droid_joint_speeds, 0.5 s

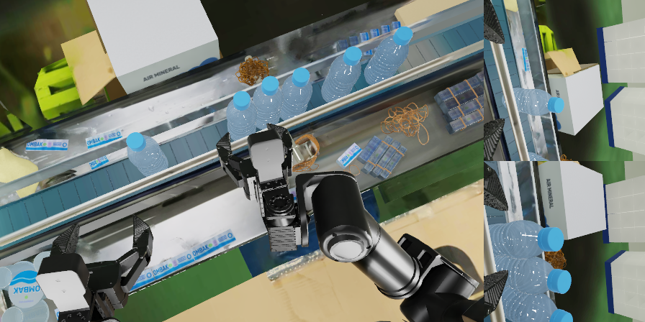R joints -6 -8 24 -133 -55 57 -78, 474 -113 214, 82 -19 -54, -23 -97 0, 76. L joints 2 43 12 -149 96 67 51, 420 181 283, 80 -26 -54, -31 -95 0, 90. Camera 227 24 989, 24 -12 -96, -45 -89 0

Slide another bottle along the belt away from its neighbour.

[-0.10, -0.08, 0.03, 0.20, 0.02, -0.16, 0.12, 0.21, 0.00, 0.00, 0.00, 0.00, 0.00, 0.00, 0.00, 0.05]
